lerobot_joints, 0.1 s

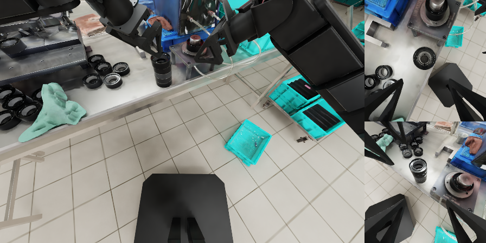R joints -63 34 53 -107 -74 3 67, 567 -37 151, 32 67 -67, 91 -42 0, 85. L joints 94 -44 -86 116 93 36 -71, 555 128 162, 33 -26 -91, -59 -81 1, 93. Torso joints 100. Base. Camera 219 27 343, 49 -1 -87, 1 -100 2
{"right_j1.pos": -62.7, "right_j2.pos": 34.5, "right_j3.pos": 53.4, "right_j4.pos": -106.8, "right_j5.pos": -74.3, "right_j6.pos": 3.3, "right_j7.pos": 66.9, "right_grip.pos": 85, "left_j1.pos": 94.2, "left_j2.pos": -44.1, "left_j3.pos": -86.1, "left_j4.pos": 115.6, "left_j5.pos": 93.2, "left_j6.pos": 35.7, "left_j7.pos": -70.7, "left_grip.pos": 93, "t1.pos": 100.0, "forward.pos": 0.0, "left.pos": 0.0, "turn_left.pos": 0.0}

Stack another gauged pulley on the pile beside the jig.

{"right_j1.pos": -62.7, "right_j2.pos": 34.5, "right_j3.pos": 53.4, "right_j4.pos": -106.8, "right_j5.pos": -74.3, "right_j6.pos": 3.3, "right_j7.pos": 66.9, "right_grip.pos": 86, "left_j1.pos": 96.0, "left_j2.pos": -45.1, "left_j3.pos": -87.4, "left_j4.pos": 116.7, "left_j5.pos": 93.9, "left_j6.pos": 35.8, "left_j7.pos": -70.0, "left_grip.pos": 92, "t1.pos": 100.0, "forward.pos": 0.0, "left.pos": 0.0, "turn_left.pos": 0.0}
